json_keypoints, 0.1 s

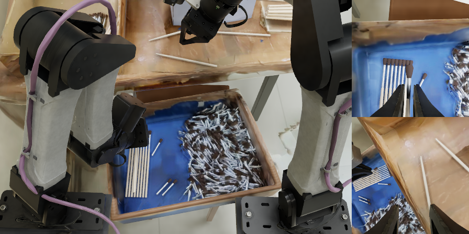R 366 -22 304, 4 49 -87, 92 -36 -16, 30. L 226 99 113, 54 -18 -82, 4 -97 24, 8. Camera -130 -11 906, 44 1 -90, 3 -100 0
{"right": {"points": [361.1, -80.0, 409.1, 342.8, -12.8, 308.3, 388.6, -30.8, 300.3]}, "left": {"points": [161.2, 121.0, 211.5, 226.4, 85.0, 116.3, 225.3, 112.6, 109.5]}}

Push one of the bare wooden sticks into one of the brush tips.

{"right": {"points": [363.5, -74.6, 391.6, 345.4, -16.3, 285.3, 393.3, -29.9, 281.5]}, "left": {"points": [163.5, 118.7, 172.2, 226.2, 106.6, 70.1, 225.9, 126.6, 69.5]}}
